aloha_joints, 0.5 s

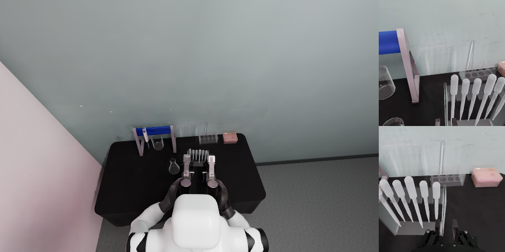R joints 6 15 -30 -119 38 42 -54, 494 -124 175, 91 -5 -42, -5 -100 1, 21. L joints -23 16 51 -110 -53 33 66, 502 30 173, 90 -4 -43, -6 -100 -1, 21. Camera -70 22 1251, 64 -1 -77, -3 -100 -1
[-0.397, 0.276, 0.886, -1.925, -0.922, 0.584, 1.152, 0.30, 0.100, 0.256, -0.531, -2.072, 0.659, 0.728, -0.935, 0.30]

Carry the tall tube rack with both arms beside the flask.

[-0.369, 0.237, 0.834, -1.986, -0.915, 0.664, 1.175, 0.31, 0.102, 0.235, -0.515, -2.134, 0.679, 0.791, -0.970, 0.31]
